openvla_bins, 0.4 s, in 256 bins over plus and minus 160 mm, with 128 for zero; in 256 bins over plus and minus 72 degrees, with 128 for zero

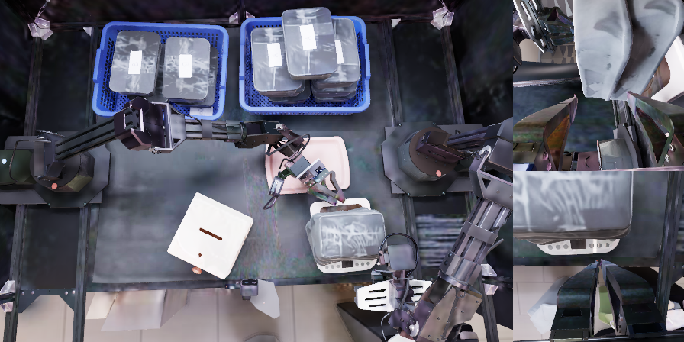R 268 231 797, -3 -18 98, 100 -8 2, 0. L 194 70 854, 64 76 -8, -5 15 99, 59. Camera 952, 1 -20 -98

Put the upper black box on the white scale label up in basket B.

130 126 129 128 127 126 0 134 135 127 129 128 129 255
